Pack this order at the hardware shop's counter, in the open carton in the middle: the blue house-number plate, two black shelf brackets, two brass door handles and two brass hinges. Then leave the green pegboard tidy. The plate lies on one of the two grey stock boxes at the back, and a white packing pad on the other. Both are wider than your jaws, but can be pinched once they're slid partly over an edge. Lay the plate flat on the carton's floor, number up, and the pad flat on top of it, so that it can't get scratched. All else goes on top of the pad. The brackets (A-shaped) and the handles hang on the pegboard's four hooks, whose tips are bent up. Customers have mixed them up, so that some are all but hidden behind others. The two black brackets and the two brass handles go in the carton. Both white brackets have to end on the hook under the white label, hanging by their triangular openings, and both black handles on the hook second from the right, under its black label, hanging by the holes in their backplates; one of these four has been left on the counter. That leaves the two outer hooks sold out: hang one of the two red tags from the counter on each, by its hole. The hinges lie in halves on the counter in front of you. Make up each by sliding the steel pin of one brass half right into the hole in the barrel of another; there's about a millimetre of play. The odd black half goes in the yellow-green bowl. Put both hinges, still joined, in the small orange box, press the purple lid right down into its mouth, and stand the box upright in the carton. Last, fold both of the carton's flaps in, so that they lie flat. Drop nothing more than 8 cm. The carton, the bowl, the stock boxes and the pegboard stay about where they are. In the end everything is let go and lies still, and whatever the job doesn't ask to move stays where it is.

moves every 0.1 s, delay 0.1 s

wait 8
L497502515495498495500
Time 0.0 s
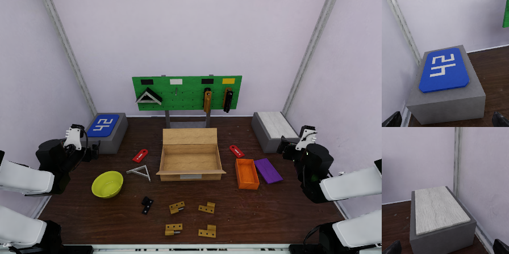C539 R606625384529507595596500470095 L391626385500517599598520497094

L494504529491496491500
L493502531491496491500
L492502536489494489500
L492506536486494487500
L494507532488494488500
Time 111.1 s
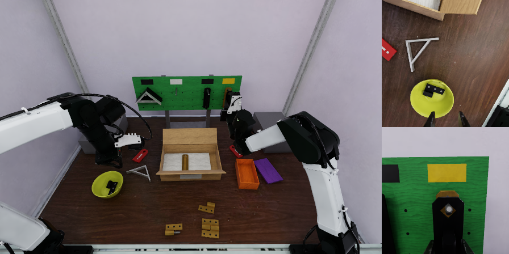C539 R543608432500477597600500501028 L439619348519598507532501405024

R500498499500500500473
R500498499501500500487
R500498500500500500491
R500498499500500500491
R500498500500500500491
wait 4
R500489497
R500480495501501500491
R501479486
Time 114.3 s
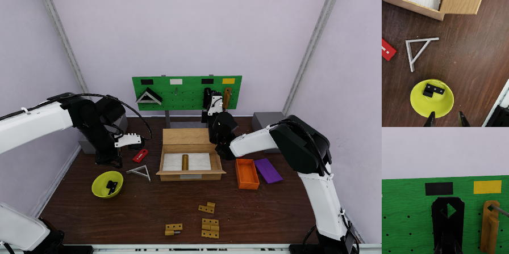C539 R522601420502476597600503499011 L439619348519598507532501405024

R494510504
R495510501
R496508501
R496508501
R496508501
R496507500
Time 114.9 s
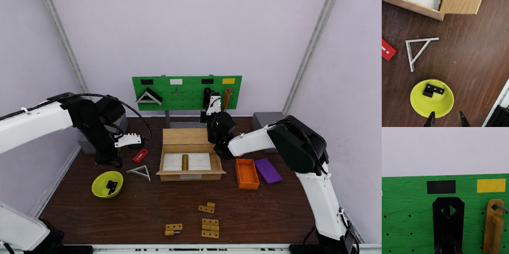C539 R521602421501476597600502499011 L439619348519598507532501405024

R498504500
hold
R500498499
R500498499
R500498499
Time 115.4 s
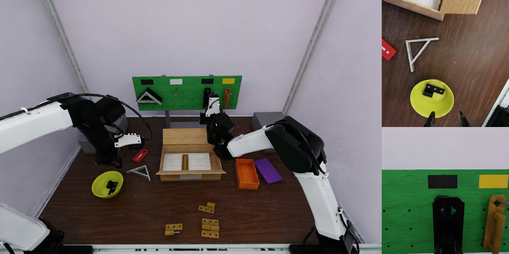C539 R521604422501477597600500499011 L439619348519598507532501405024

R500498499
R500498499
R500498499
hold
R500498499
hold
R498501502
R497502505
R496504507
R497507506
R499509504
R500507503
R501505502
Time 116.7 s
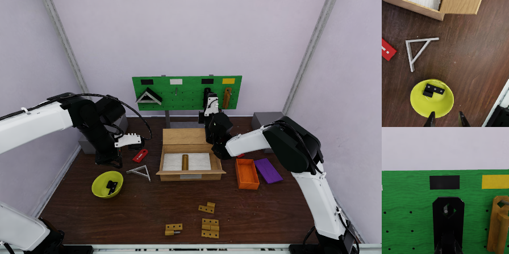C539 R520604423502476597600501499011 L439619348519598507532501405024

R500504502
R500504502
R500504502
R499504504501500500491
R498503505
R498501506
R500499507502501501491
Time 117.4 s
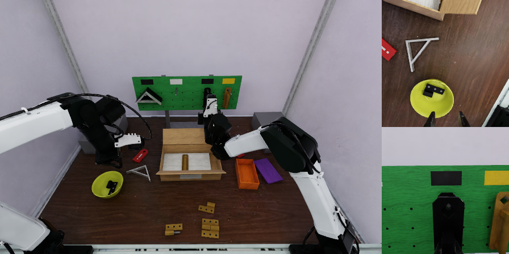C539 R519606424501476597600500499011 L439619348519598507532501405024

R501496505
R502496503
R503497502
R503497502
R504497502
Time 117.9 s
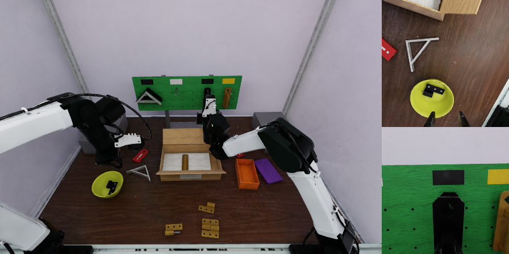C539 R518606425502476597600501498011 L439619348519598507532501405024

R504497502
R503497501
R503497501
R503498501
R502498501
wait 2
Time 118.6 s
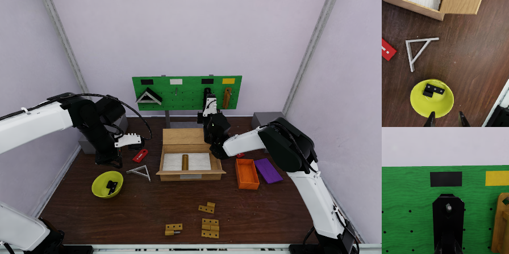C539 R519606426503475597600501498011 L439619348519598507532501405024

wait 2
R500502504499498499491
R500505509499496498491
R500506515499496498491
R498507520499496498491
R498507516499498499491
R499507512
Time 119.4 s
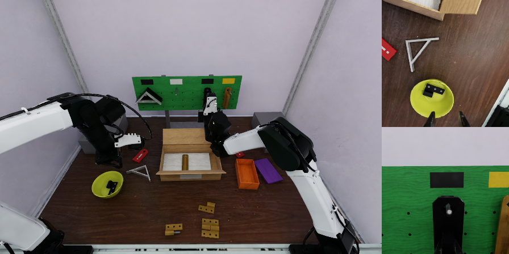C539 R519606429500474597600500499011 L439619348519598507532501405024

R498507505498498499519
R497505502498498499519
R497505501498498499517
R497506501497498499500
R498507501497499499500
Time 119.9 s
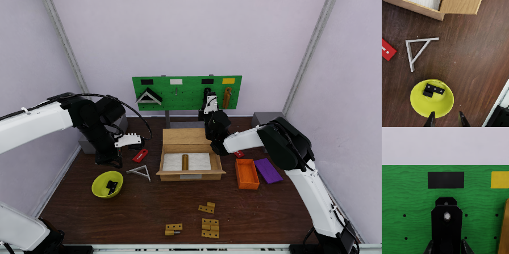C539 R519606431500473596600500500028 L439619348519598507532501405024

R498506501
R499499496
R500492490
R504495476
R508499462
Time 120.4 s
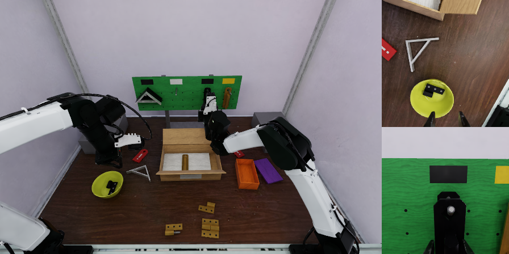C539 R519608431499476597600498501028 L439619348519598507532501405024

R522499461
R531492465504501505500
R537486475506502506500
R541485480506502507507
R542486484506502507507
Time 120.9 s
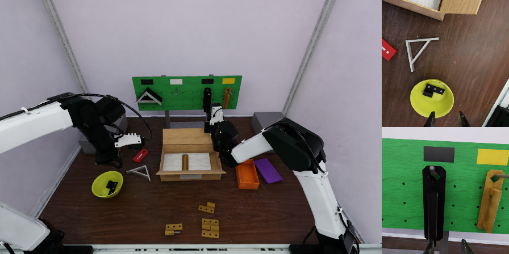C539 R526615421497481598600494502029 L439619348519598507532501405024

R539487485506501506505
R531486485506500506500
R523485491506499506500
R517485496505499505500
R514485500505500505500
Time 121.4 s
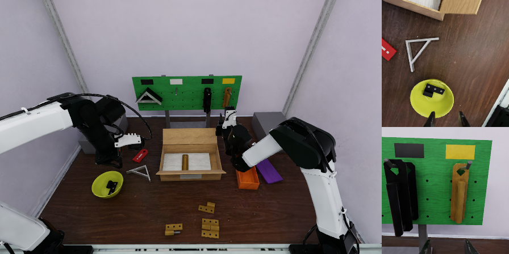C539 R538617419500481598600497500034 L439619348519598507532501405024

R512487500504500504500
R511488499504500503500
R510489499504500503500
R510490500504500503500
R509492500503500503500
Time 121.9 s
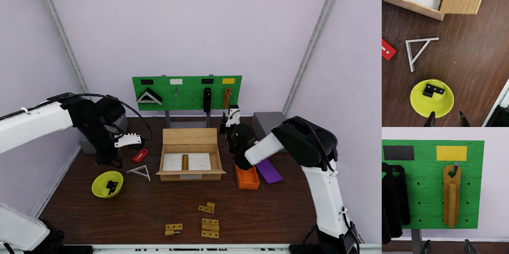C539 R542616421500479598600499499034 L439619348519598507532501405024

R507492499503500503500
R505492497503500502500
R503493496503500502500
R502493496503500502500
R502493496503500502500
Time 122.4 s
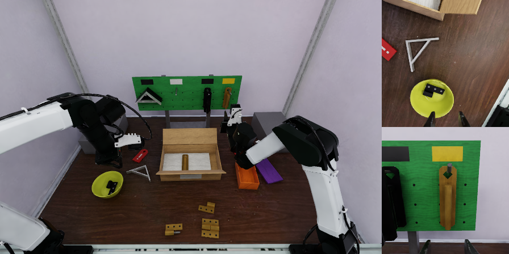C539 R543616422500479598600500500034 L439619348519598507532501405024

R503493496503500502500
R503494496
R502496496
R502498497
R502499498
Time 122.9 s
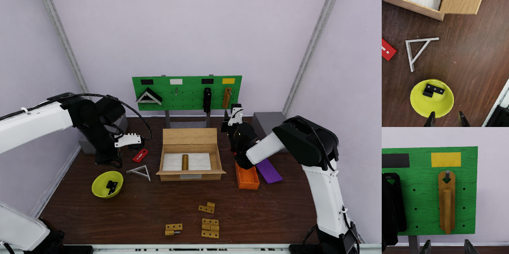C539 R543615421501476597600501500034 L439619348519598507532501405024

hold
R501498499
R500497500
R500497500
R500496500
R500497500
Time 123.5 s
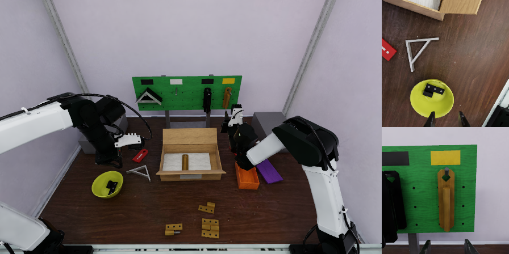C539 R544615421500477597600501500034 L439619348519598507532501405024

R500498500
hold
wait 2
R500497512
R499494524
R499490534501500499500
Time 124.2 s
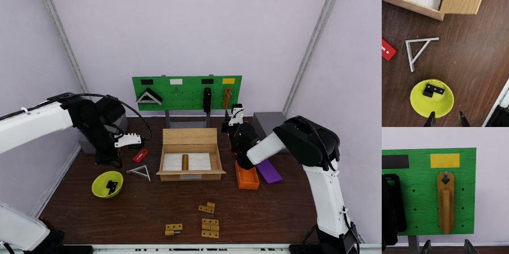C539 R544614421501476597600502500034 L439619348519598507532501405024

R497491537
R494505531498498497500
R491519527495498496500
R490525525494498495500
R491521523494498496500
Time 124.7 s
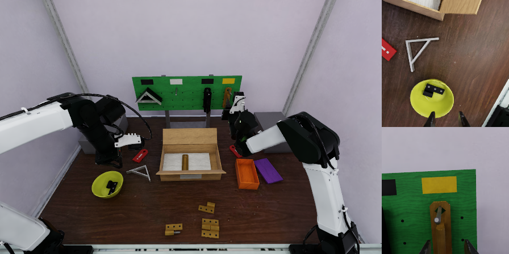C539 R545605431502471596600504499034 L439619348519598507532501405024

R493519519495499497500
R494517517496499497492
R494517517496499498492
R494519517496499497494
R495519518495499497500
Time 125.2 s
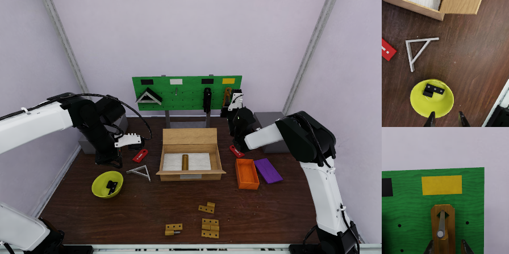C539 R545604436501471596600503500028 L439619348519598507532501405024

R495518517496499497500
R495519515496499498500
R494520511496499498500
R494521509496499498500
R494520508496499498500
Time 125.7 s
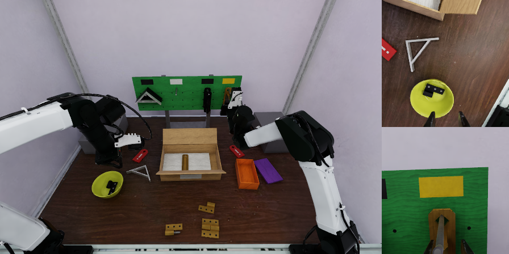C539 R545604438501472596600503500028 L439619348519598507532501405024

R494520508496500498500
R495519508496500498500
R495518507496500498500
R497512504497500498500
R498503501
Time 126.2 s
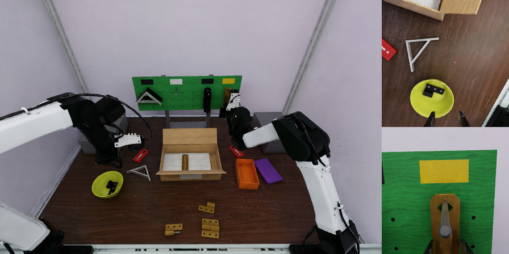C539 R544609440500475597600501500028 L439619348519598507532501405024

R499497500
R499495499
R500496499
R500497499
R500498499
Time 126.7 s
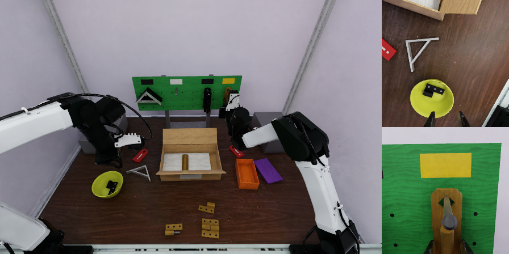C539 R543610440500476597600501500028 L439619348519598507532501405024

R500498499
R500497499
R500497499
R500498499
R500498499
R500498499
R500498499
R500498499
R500498499501500500473
R500498499501500500473
R500498499501500500487
R500498499501500500490
R500498499501500500490
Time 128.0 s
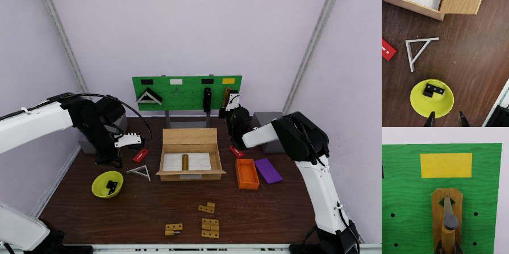C539 R543610440500476597600500500011 L439619348519598507532501405024

R500498499501500500490
hold
R501498500
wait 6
R500490497
R501481494499500501490
R501482484
R502483474
R504482466
R503482463
R504477463503502502490
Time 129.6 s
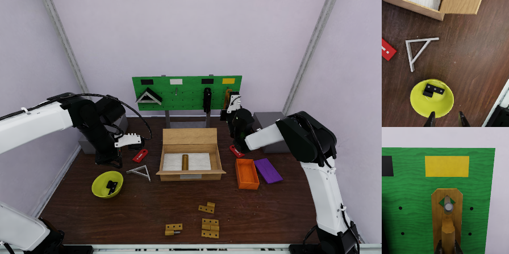C539 R544610434499479598600499501011 L439619348519598507532501405024

R504473464503502502490
R500474460499501503490
R497476455495501504490
R496481464495500503490
R489493472487500503490
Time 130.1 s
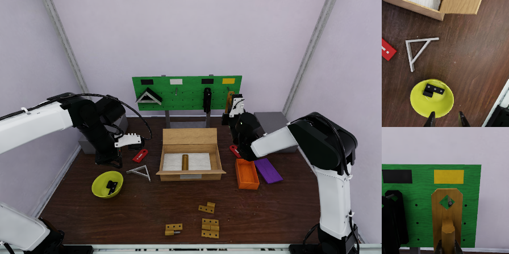C539 R542604420498480598600499502011 L439619348519598507532501405024

R487507481480500503490
R484521482472500502490
R481522480469499501490
R478520478469499502490
R479515479469499503490
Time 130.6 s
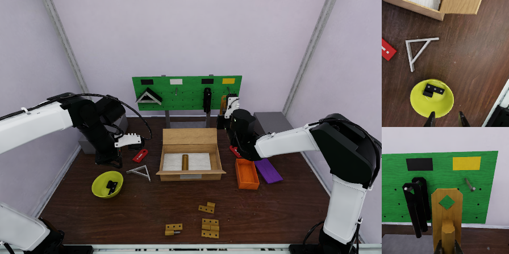C539 R534607411493502600600501507011 L439619348519598507532501405024

R481514478469501503490
R483516477469501502490
R484517475469501501490
R484518472468500501490
R483521472468499500490
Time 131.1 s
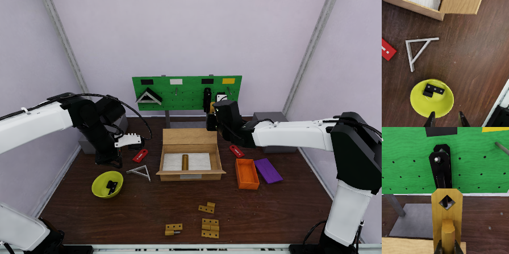C539 R523611404488534593599508510011 L439619348519598507532501405024

R482525471467499500490
R482534471465499498490
R482540469464498496490
R484539467464498496490
R484535465465498496490
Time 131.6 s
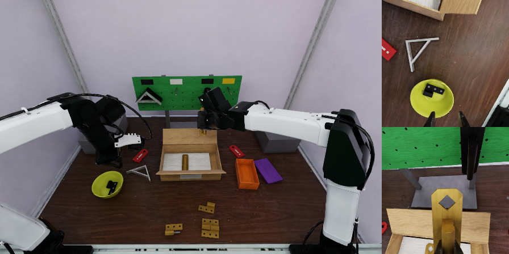C539 R512615396481562577598515511011 L439619348519598507532501405024

R485531464465499497490
R485529463466499497490
R487537463466498496490
R490543463467498495490
R496540467473499494490
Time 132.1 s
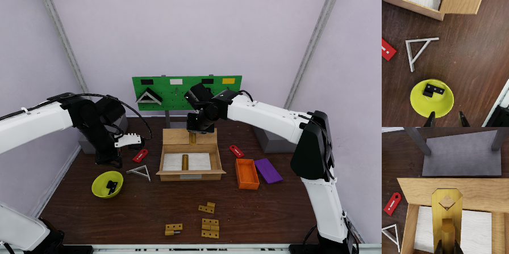C539 R501622388476583551597522511011 L439619348519598507532501405024

R503538473480500494490
R508532478487501494490
R509526484491502496490
R509526487493502496490
R507521490495502497490
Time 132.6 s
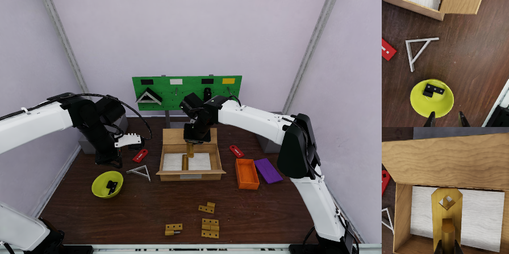C539 R499634382477591535597521509011 L439619348519598507532501405024

R505514492497502498490
R505511493498502498490
R506511493498502498490
R507510493497502497490
R507510492497502497490
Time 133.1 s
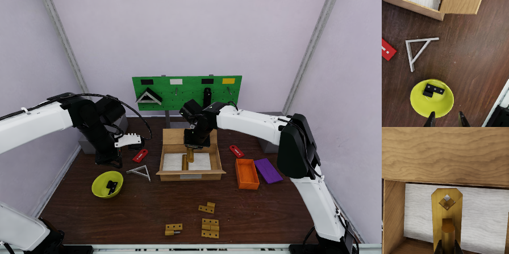C539 R499640382477592533597521509011 L439619348519598507532501405024

R506506492498502497490
R507506492497502497490
R508505491497502497490
R508504492497502497490
R509504492497502497490
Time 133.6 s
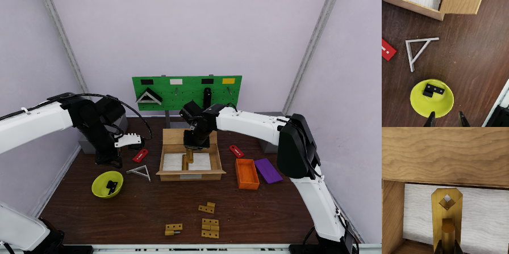C539 R498642382477591533597522509011 L439619348519598507532501405024

R509503491497502496490
R508502492497502497490
R507499493498502497490
R506498495499501497490
R506498497
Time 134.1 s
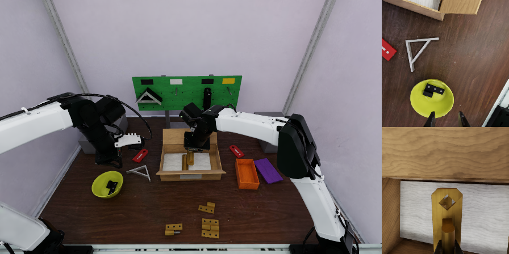C539 R499643380478592531598520507011 L439619348519598507532501405024

R504497499
R503496501
R502495502
R501495502
R500495502
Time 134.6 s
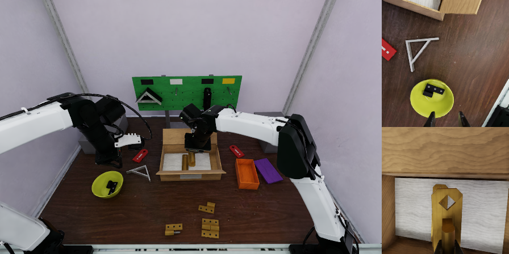C539 R501644379481593530598518507011 L439619348519598507532501405024

R500496501
R499498501
hold
hold
hold
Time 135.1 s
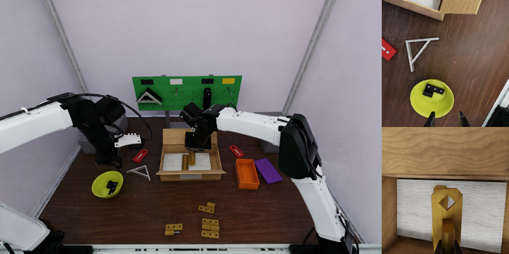C539 R501642379480593531598518507011 L439619348519598507532501405024

R498512500499499499490
R498522500
R497522499
R497528500
R495526502500499500490
R493526503
R494522503
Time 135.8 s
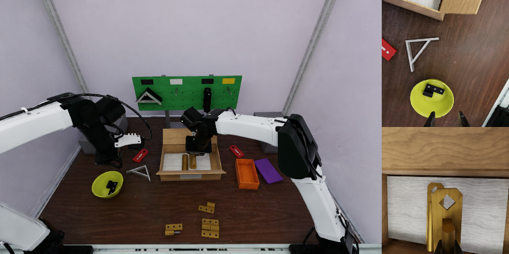C539 R502648378482594530598517506011 L439619348519598507532501405024

R494522503
R495523502
R496525502
R496526501
R495525502
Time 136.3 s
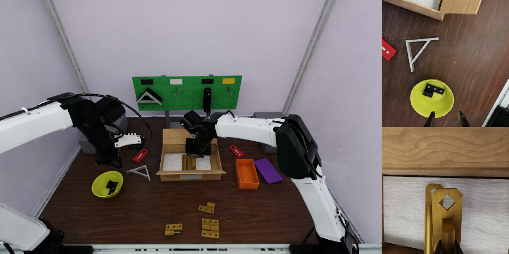C539 R501651379481593531598518507011 L439619348519598507532501405024

R496526502
R496524502
R497524501
R497522501
R497522501498499498490
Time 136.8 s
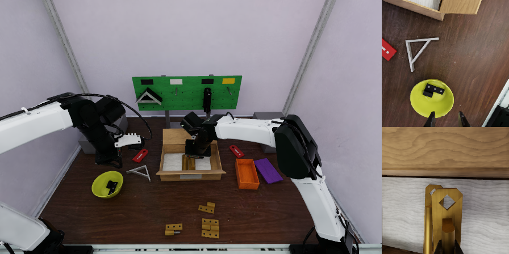C539 R501652379480593532598519507011 L439619348519598507532501405024

R498521500498499498490
R498521500498499497490
R498520500498499498490
R498514500
R498505501
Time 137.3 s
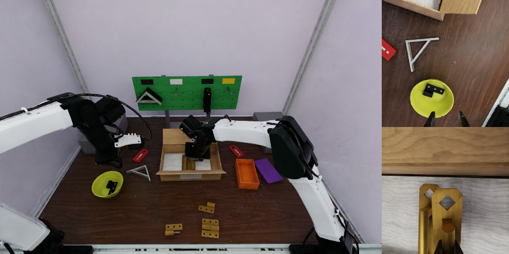C539 R501656379482594530598517507011 L439619348519598507532501405024

R497497501
R497496501
R497496501
R498496501
R498496501
R498496501
R498496501
R498496501
R498496501
R498496501
R498496501501500501518
R498497501501500501518
R499497500500500500516
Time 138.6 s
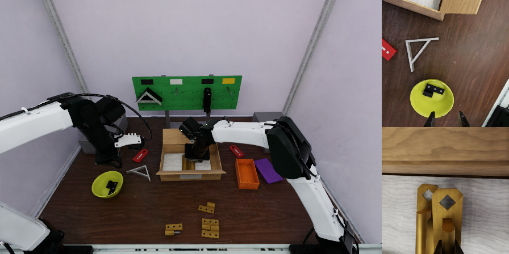C539 R500658379481593530598517508019 L439619348519598507532501405024

R502499498
R503500497
R505503495498500498500
R506480495498500497500
R506456495498500498500
